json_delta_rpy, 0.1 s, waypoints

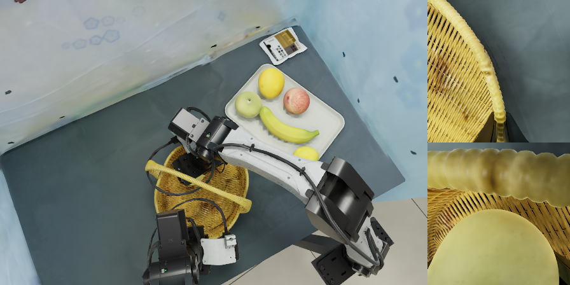R 403 7 55, -2 39 -92, 3 -92 -39, 76. L 243 77 79, 1 -30 -95, -90 42 -14, 7. Camera 275 23 841, 20 -13 -97, -55 -84 0

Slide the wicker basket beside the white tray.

{"right": {"position": {"x": 3.6, "y": 1.4, "z": -5.4}, "rotation": {"roll": 0.8, "pitch": -4.1, "yaw": -1.0}, "grip": 0.72}, "left": {"position": {"x": 0.1, "y": 1.9, "z": -1.0}, "rotation": {"roll": 0.6, "pitch": -0.2, "yaw": 0.3}, "grip": 0.01}}
